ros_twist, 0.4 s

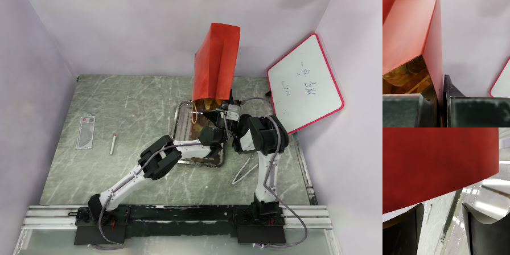R 435 -115 80, 71 71 1, 31 -30 -90, 45. L 420 -186 268, 79 -18 59, -20 -98 -3, 3. Camera -166 -12 971, 51 -3 -86, -1 -100 3

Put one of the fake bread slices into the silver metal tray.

right_twist: {linear: {x: 0.002, y: -0.004, z: 0.002}, angular: {x: 0.00, y: -0.01, z: 0.01}}
right_gripper: {position: 0.045}
left_twist: {linear: {x: 0.001, y: -0.003, z: 0.001}, angular: {x: 0.00, y: -0.01, z: 0.01}}
left_gripper: {position: 0.000}
